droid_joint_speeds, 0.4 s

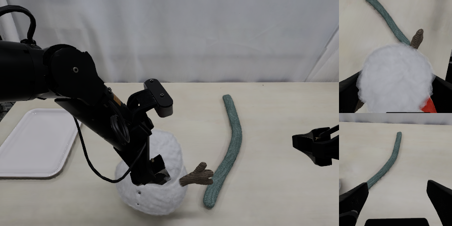R joints -7 48 -31 23 35 -31, 250 -287 226, 72 12 -68, 16 -99 0, 93. L joints -41 92 -62 -25 43 44, 248 14 171, 14 -46 -87, -94 -34 3, 93. Camera 5 -3 494, 75 -3 -66, -1 -100 3

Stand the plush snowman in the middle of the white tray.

[0.00, 0.00, 0.00, 0.00, 0.00, 0.00, 0.08, 0.00, 0.00, -0.01, 0.00, 0.00, 0.01, 0.46]
